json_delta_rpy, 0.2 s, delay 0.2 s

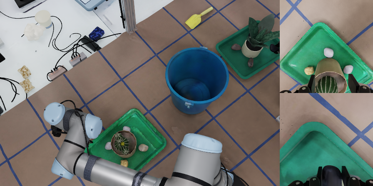R 384 -510 68, 26 20 -94, -64 77 -1, 36. L 560 545 233, -13 -16 -98, 75 -66 0, 57. Camera 158 520 1454, 32 -20 -93, -61 -79 -4

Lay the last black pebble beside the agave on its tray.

{"right": {"position": {"x": 1.6, "y": 0.3, "z": -3.0}, "grip": 0.00}}
